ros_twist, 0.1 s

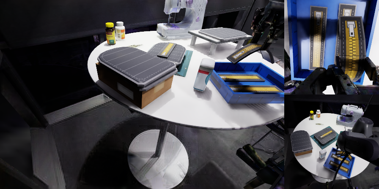R 458 -53 135, 1 -1 -100, 90 -44 2, 43. Camera 289 508 273, 64 -44 -63, -54 -84 4

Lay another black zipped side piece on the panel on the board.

twist: {linear: {x: 0.082, y: -0.066, z: 0.028}, angular: {x: 0.01, y: 0.01, z: 0.08}}
gripper: {position: 0.003}
